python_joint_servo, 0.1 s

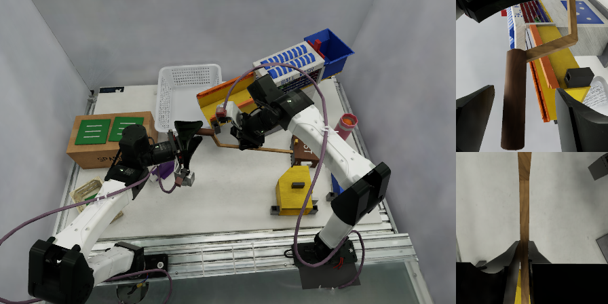R joints 31 97 102 -67 -30 -43, 289 -54 239, 9 63 -77, 99 -15 0, 9. L joints -20 67 46 10 53 96, 309 70 288, 28 -95 -12, -8 10 -99, 65. Camera -141 10 932, 51 -3 -86, -7 -100 -1
right.servo_j([0.549, 1.690, 1.776, -1.168, -0.522, -0.748])
right.gripper.move(0.009)
left.servo_j([-0.353, 1.176, 0.806, 0.176, 0.930, 1.679])
left.gripper.move(0.065)

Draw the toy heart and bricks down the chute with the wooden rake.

right.gripper.move(0.000)
left.servo_j([-0.362, 1.183, 0.820, 0.192, 0.914, 1.660])
